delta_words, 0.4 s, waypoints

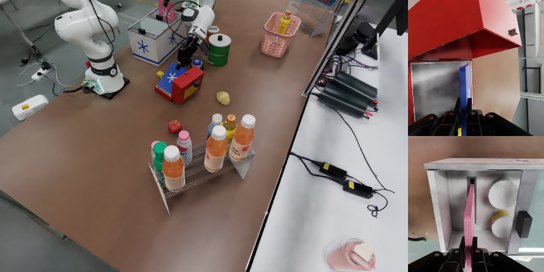R -196 632 1444, -29 95 13, -45 -1 -89, 9. L -95 762 1003, -45 55 -70, -36 -83 -43, 9. Camera 877, 4 81 59, 100 -5 0

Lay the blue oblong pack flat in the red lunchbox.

R right 7 down 9 tipright 1 close 9 L left 4 down 12 near 10 tipaway 0 close 9
